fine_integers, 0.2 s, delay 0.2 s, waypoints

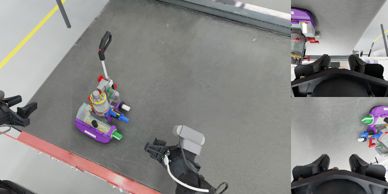R 317 -191 151, 54 39 -75, -7 90 42, 39. L 287 271 179, 82 -5 -57, 5 100 -1, 39. Camera 131 -195 760, 46 17 -87, 35 -94 0
31746,-19122,15079,807,25071,5844,3917,28693,27061,17861,497,21813,-403,3893

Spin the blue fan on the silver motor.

31205,-25157,15423,778,23833,3026,4000,28678,27035,17920,463,21766,-332,4000
